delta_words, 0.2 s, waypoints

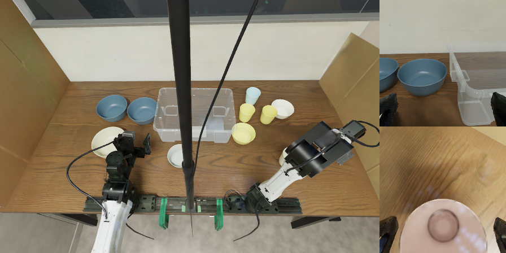R 620 793 411, 50 82 30, 51 0 -86, 93. L -236 695 435, 14 8 99, 99 -4 -14, 93. Camera 882, -2 83 56, 100 2 0

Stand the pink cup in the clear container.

R left 6 down 7 near 1 ccw 1 tipleft 1 L right 0
